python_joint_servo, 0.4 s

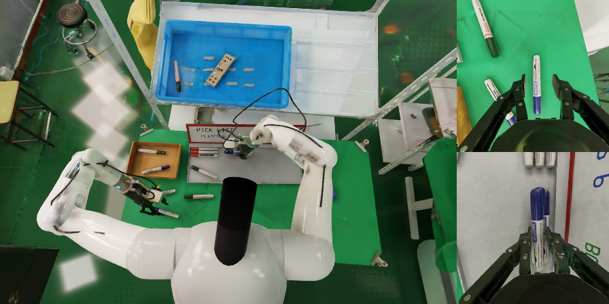R joints 106 -75 -84 67 -102 -71 50, 456 -52 39, 11 21 -97, 99 0 11, 23. L joints -95 20 75 -73 70 94 14, 165 294 78, -28 -43 -86, -95 28 17, 46. Camera 32 10 1247, 33 -1 -94, 1 -100 1
right.servo_j([1.848, -1.306, -1.462, 1.168, -1.777, -1.241, 0.870])
right.gripper.move(0.023)
left.servo_j([-1.660, 0.345, 1.318, -1.275, 1.214, 1.636, 0.240])
left.gripper.move(0.046)

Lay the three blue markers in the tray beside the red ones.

right.servo_j([1.849, -1.289, -1.459, 1.224, -1.759, -1.273, 0.911])
right.gripper.move(0.022)
